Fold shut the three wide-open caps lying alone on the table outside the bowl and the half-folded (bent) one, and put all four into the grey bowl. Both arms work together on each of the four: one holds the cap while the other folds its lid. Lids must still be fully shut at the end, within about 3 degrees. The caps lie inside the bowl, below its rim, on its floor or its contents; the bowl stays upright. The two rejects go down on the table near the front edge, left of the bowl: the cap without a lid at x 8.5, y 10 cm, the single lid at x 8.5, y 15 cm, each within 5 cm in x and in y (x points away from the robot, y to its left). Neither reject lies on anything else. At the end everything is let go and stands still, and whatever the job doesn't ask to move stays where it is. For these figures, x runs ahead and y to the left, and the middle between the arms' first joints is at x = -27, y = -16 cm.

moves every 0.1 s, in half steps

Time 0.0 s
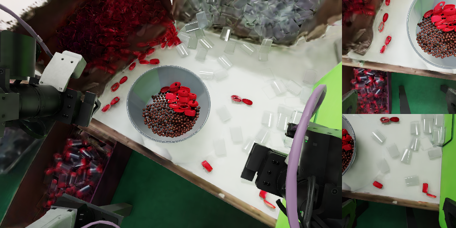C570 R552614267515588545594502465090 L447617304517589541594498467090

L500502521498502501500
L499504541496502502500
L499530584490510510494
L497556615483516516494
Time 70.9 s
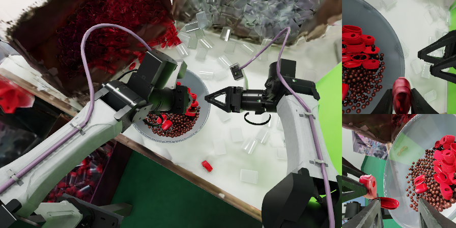C570 R525645316411539523545581537038 L510640314558576530581448473018

L504494507
L503496501
L502500499
hold
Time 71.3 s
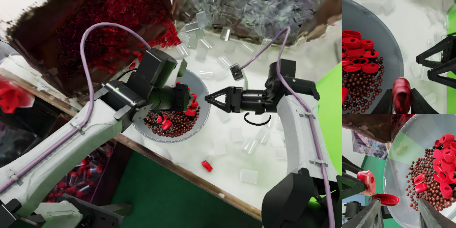C570 R525645316411540522545581536038 L510639315559574532581448472018

hold
R496500488502500499494
R492504477501498497494
R485506463500498496489
R481496456502496492489
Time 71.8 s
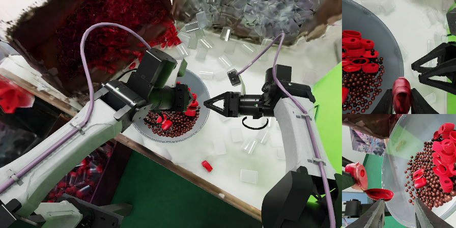C570 R523649312411541520545583533027 L510639315559574532581448472018

R479484452508496489489
R483480455512496489489
R473490467510498490489
R465502480510498493491
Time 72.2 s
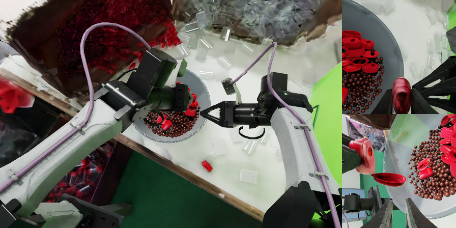C570 R520649305412544518548581534011 L510639315559574532581448472018

R453510498508500494493
R450512508507502496495
R469500523508504498495
R490486532508504498500
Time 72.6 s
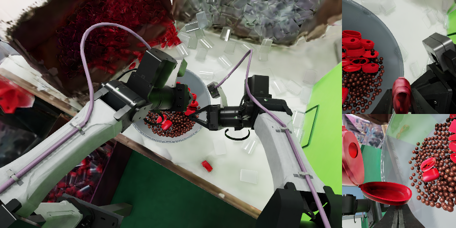C570 R512653305412546516548580535000 L510639315559574532581448472018

R504470546508506498500
R505466556506504499500
R499470550
R495472541496504500504
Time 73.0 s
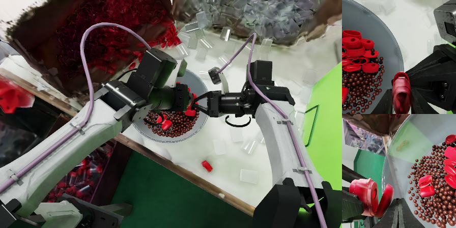C570 R512647314413545520549577540000 L510639315559575531581448472018

R488476516494502501500
R482476500494502501500
R485484490492502502500
R490484490494502501500
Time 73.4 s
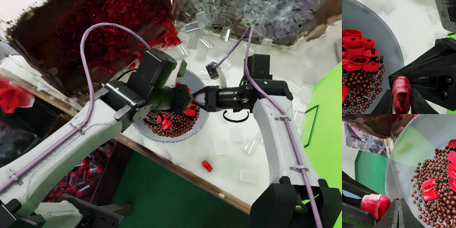C570 R510645316413546519549578538000 L510639314558575531581448473018

R494484492
R494484492
R494484494
R495484496
R509492500
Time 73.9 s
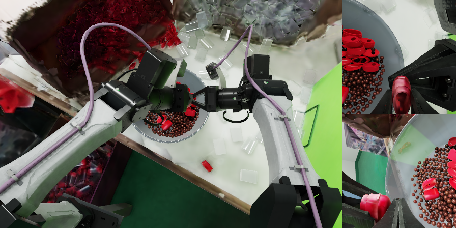C570 R510645315413546519550579536000 L510639314558575531581448473018

R522498502
R543490500
R556480495
R565478490
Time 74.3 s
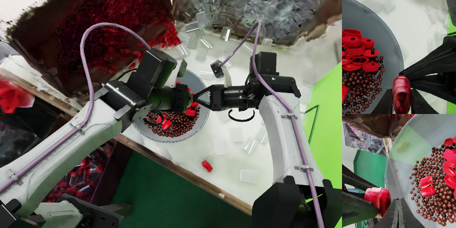C570 R515643316414547519551577538000 L510639314559575531581448472018

R562480485
R536492483498498505500
R515500485497498506500
R502502490497498506500
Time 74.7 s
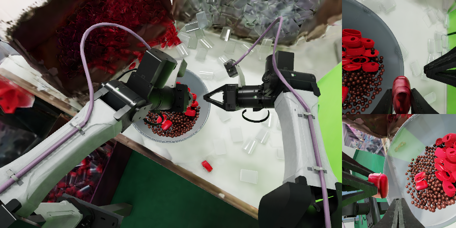C570 R522641315415548520552577538000 L510639314559575531581448472018

R502502495498498508500
R501502497498500508500
R502502499499500507500
hold
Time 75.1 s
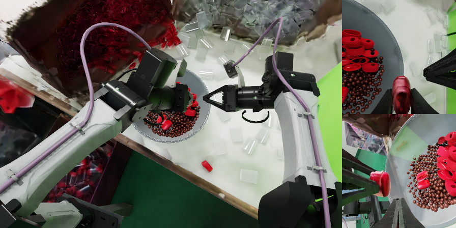C570 R521641314414547519550578538000 L510639315559575531581448472018

hold
R503504501
R503506501
R503504501
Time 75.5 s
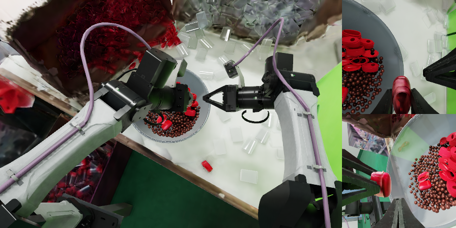C570 R521641314413545519549579538000 L510639315559575531581448472018

R502504499
hold
hold
hold
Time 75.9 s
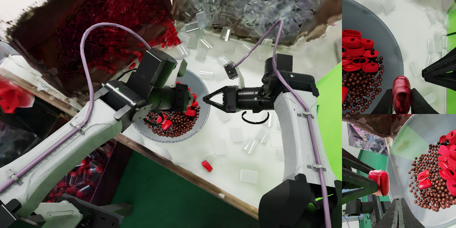C570 R521641314413545519549579537000 L510639315559575531581448472018

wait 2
R519488497 L482504500499500503500
R536480492 L467508502497498506500
R567464485 L432538513493492524500
R586454475 L402564520489488542500
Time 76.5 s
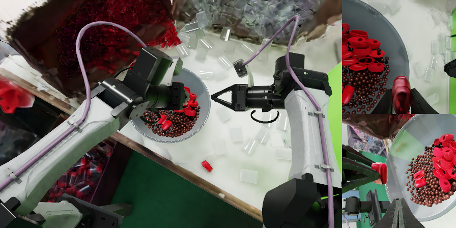C570 R529638314413545521550577539000 L506641316555577532583450475018

R570460470500502500500 L385604531484484563500
R544472463496502500500 L381634540480480577500
R510486468494498501500 L392646539479480579500
R492484477 L400640533480482578500
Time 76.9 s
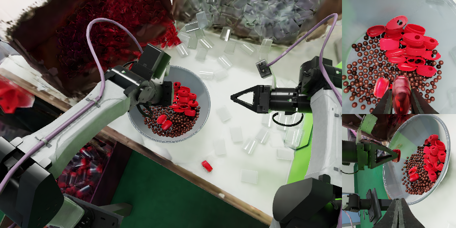C570 R539636312414545524551578537000 L493660324525593527597477488018

R489484483 L420610524487486561500
R491484487 L435584519492490545500
R491484487 L453558509497494529500
R491484491 L465546507499496519500
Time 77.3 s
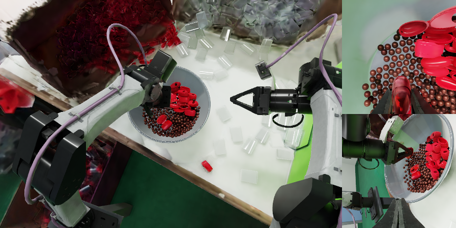C570 R539636311414545523550579536000 L487673327506597524600496493018

R493486495 L473538505500498513500
R494486497 L475538500497500511500
R496486497 L473534492495500512505
R499488498 L473530487494500510500
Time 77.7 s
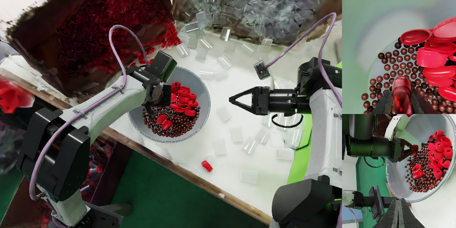C570 R537635310413545522550578537000 L487675329506596527600496493018

R502492499 L474526485492500511500
L474524485492500511500
R503504501 L474522485492500511500
R503506501 L474522485492500511515
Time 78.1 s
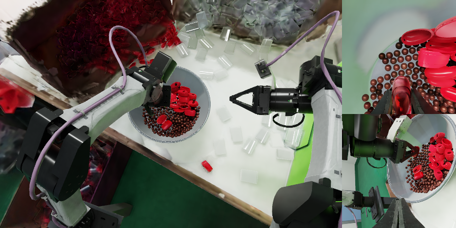C570 R537633310414545523550578538000 L486676329505596526600497493020

R503506501 L476520485492500511515
R502506499 L482516487493500508510
R502506499 L488510490496500505500
R501504502 L494504494
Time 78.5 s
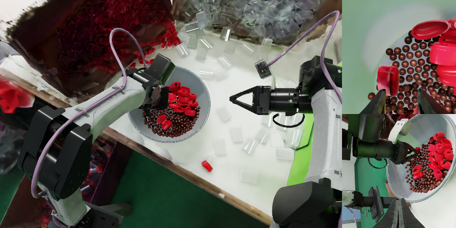C570 R538633310414545523551578538000 L484678328501597524600500493032

R501504502
R500504500
L503496501
L503496501
L503496501
L503496501
L503496501
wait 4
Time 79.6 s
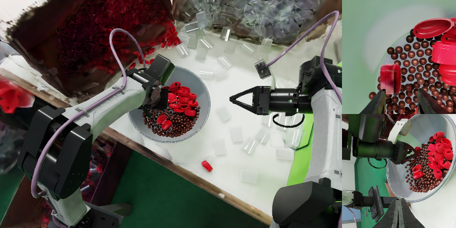C570 R538634310414545523551578537000 L483678328501597524600501493032

hold
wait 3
L500484500
L499470498502502499500
L491436496504512498500
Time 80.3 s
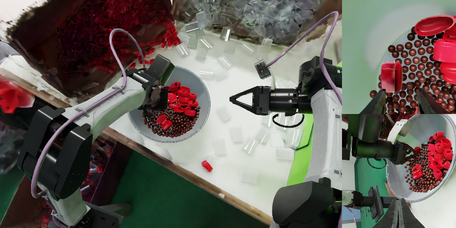C570 R538634310414545523551578538000 L483678327500597523600501492032

L486402496506522494500
L469368496510534493500
L450354495513544491500
L415376481515554494500
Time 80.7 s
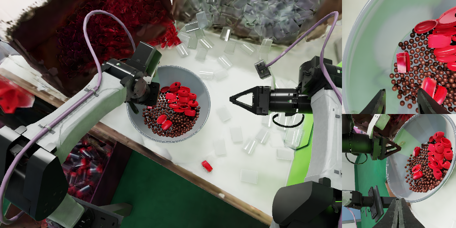C570 R538634310414545523551578538000 L476660326506596528598500479032

L391404470517560498500
L373466461520566503500
L369516458522570507500
L384564469527574508500
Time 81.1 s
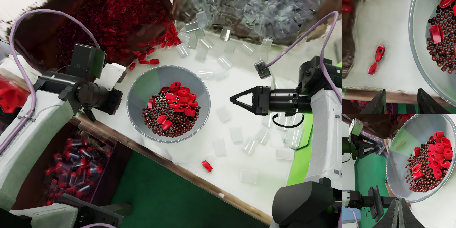C570 R538634310414545523551578537000 L452655318511594532591504458032

L400582487538576507500
L430592512546576510500
L451594535553572510500
L481564553549560508500
